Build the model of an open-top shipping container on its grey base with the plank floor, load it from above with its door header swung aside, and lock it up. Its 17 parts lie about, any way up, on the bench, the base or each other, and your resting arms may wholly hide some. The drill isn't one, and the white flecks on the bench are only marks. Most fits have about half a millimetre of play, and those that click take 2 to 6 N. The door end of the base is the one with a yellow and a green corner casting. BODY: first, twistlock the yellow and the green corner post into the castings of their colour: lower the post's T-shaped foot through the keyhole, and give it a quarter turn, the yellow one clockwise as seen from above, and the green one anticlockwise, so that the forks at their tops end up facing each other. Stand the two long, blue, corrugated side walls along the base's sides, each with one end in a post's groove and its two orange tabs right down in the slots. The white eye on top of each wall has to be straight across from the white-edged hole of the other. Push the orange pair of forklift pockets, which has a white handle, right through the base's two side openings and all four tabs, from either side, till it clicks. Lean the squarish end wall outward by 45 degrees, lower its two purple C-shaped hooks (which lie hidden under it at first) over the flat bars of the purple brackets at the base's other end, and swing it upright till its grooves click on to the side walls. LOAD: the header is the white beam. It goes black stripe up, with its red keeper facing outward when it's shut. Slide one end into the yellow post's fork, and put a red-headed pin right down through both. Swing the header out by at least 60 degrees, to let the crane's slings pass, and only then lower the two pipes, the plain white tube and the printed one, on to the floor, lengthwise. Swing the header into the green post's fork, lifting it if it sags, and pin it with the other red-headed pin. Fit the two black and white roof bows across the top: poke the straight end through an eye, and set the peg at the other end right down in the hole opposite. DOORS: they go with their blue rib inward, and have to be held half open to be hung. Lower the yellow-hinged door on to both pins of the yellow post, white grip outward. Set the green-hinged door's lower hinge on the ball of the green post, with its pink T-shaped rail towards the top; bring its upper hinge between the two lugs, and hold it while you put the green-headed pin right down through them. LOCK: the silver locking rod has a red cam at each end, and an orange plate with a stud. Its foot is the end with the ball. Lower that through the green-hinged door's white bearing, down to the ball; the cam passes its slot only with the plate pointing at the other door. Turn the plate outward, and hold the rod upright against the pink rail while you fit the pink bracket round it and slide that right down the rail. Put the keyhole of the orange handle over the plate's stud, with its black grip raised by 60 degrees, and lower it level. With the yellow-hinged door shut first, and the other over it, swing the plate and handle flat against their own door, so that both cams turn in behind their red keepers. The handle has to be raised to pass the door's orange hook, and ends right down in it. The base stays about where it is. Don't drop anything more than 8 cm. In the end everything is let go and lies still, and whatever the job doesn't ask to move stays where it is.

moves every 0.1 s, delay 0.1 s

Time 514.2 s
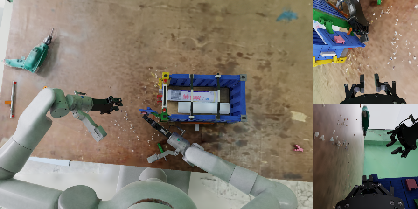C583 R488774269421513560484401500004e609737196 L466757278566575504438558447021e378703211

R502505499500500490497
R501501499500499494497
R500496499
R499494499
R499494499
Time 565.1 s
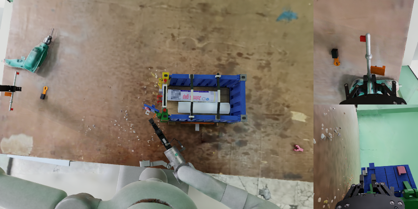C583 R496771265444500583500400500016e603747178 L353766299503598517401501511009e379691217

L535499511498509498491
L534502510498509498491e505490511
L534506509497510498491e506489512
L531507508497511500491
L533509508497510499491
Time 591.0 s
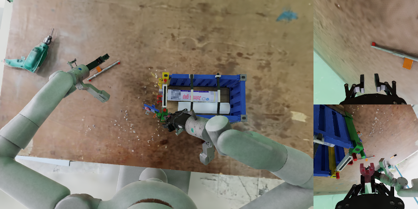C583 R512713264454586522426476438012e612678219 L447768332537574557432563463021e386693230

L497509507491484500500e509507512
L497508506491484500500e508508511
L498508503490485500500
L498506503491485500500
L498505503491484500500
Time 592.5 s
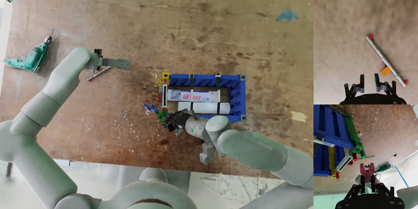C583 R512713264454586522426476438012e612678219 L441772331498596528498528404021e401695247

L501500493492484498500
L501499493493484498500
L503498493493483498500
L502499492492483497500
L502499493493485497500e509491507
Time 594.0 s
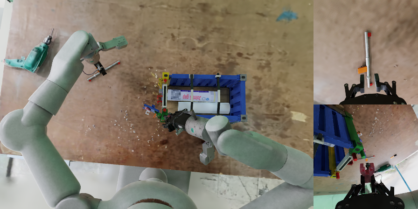C583 R512713264454586522426476438012e612678219 L442773323499600500553501415021e410691254

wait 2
L500508501
L500515501
L501517499
L502510499
L502508499
L502509500e503496502
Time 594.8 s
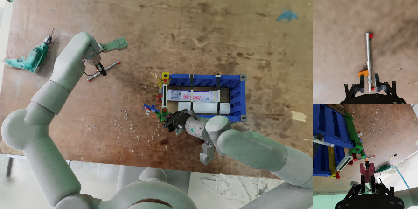C583 R512713264454586522426476438012e612678219 L441778323498600501553502416021e411693254

L502510499e503495502
L498507501
L500506501
L501508500
L501507499
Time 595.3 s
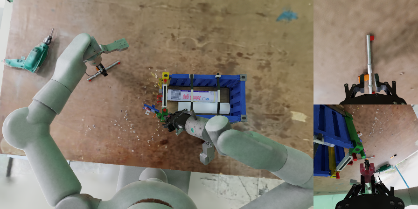C583 R512713264454586522426476438012e612678219 L441782324498600500553501416021e412693255

L502504499
L502502499
L502501499
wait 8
L499500500500501499500
L499503500
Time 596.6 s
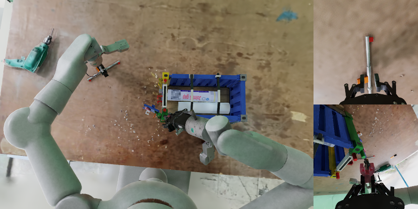C583 R512713264454586522426476438012e612678219 L442783323499600500553501415021e412694255

L500506500
L500508500
L501507500
L500507500
L501505501
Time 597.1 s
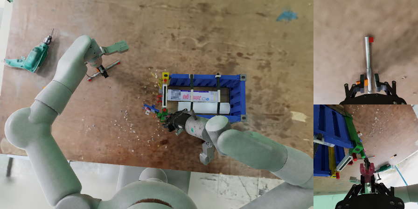C583 R512713264454586522426476438012e612678219 L442786323499600500553501415021e412695255

L500504500e503496502
L500500500
L500500500500500500500
hold
hold
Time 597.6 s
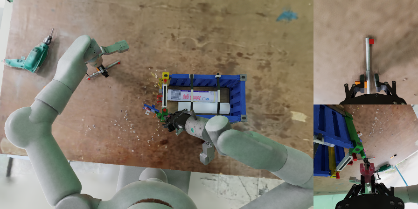C583 R512713264454586522426476438012e612678219 L442786324500600501554500416021e412694255

L500500500500500500489
L500499500500500500489
L500500500500500500481
L500501501500500500487
L500501501500500500495
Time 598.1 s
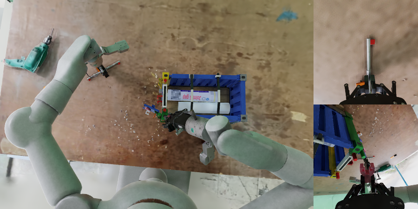C583 R512713264454586522426476438012e612678219 L442786324500600501554500416000e412694255

hold
hold
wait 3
L500497499
L500493499
L499484500500500500522
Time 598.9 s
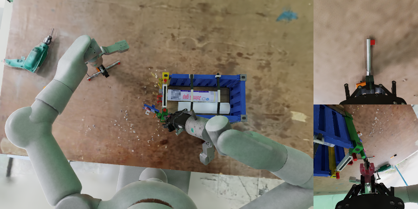C583 R512713264454586522426476438012e612678219 L442786323500600500554500416000e412693255

L498478501501500500522
L498475502501500500518
L498476501
L499475501
L498475501
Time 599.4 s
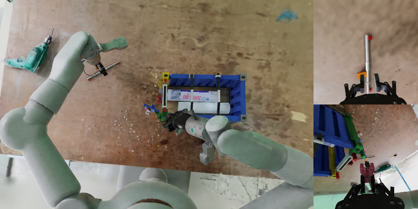C583 R512713264454586522426476438012e612678219 L442775323501600500553500415021e411688254

L498484502e501486499
L498494501e502491500
L498499501
hold
hold
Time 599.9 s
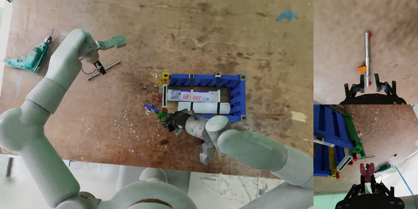C583 R512713264454586522426476438012e612678219 L442771323501600500554500416021e411685254

hold
L500502501
L500505501500501501500
L501508500
L500509500
L500509500500501500500
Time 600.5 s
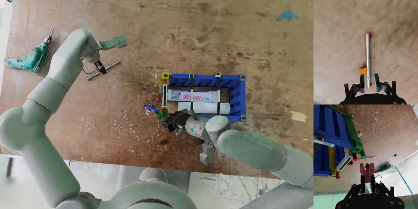C583 R512713264454586522426476438012e612678219 L442773324500600501553501415021e412685255

L501506500e504496502
L501505499e505496502
L498505501500501502500
L500507501
L500508500
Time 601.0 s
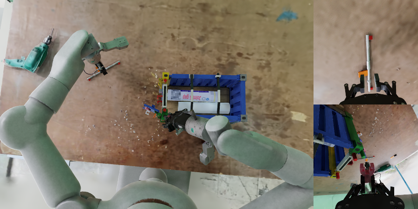C583 R512713264454586522426476438012e612678219 L443776324499600501551501414021e413685255

L499509499499501501500
L500506499
L500507499
L499508499
L500509499
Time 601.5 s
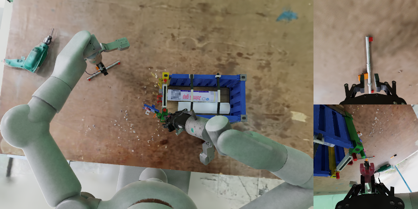C583 R512713264454586522426476438012e612678219 L442779324498600500550501414021e414687256

L501508500
L501508500
L500507499
L500507499
L501508500
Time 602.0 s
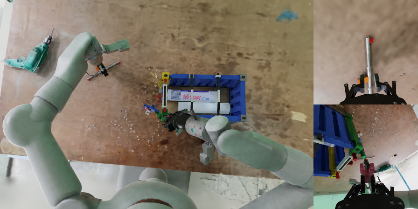C583 R512713264454586522426476438012e612678219 L442783324498600500550501414021e415688257

L501508500
L501508499e502500501
L501508499
L498507500
L499505500
